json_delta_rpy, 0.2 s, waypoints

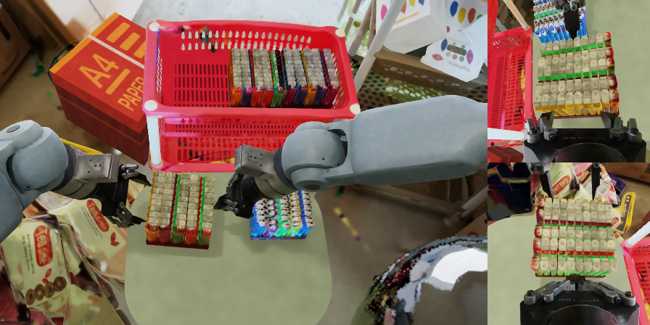R 396 117 620, 12 43 -89, 99 -11 8, 0. L 407 253 623, 15 -48 -86, -97 10 -23, 70. Camera 3 184 1500, 49 -13 -86, -6 -99 11

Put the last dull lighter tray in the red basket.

{"right": {"position": {"x": 41.2, "y": 11.4, "z": 52.9}, "rotation": {"roll": 0.7, "pitch": -3.9, "yaw": 0.9}}, "left": {"position": {"x": 39.2, "y": -13.3, "z": 46.5}, "rotation": {"roll": -1.6, "pitch": -0.7, "yaw": -1.2}, "grip": 0.67}}
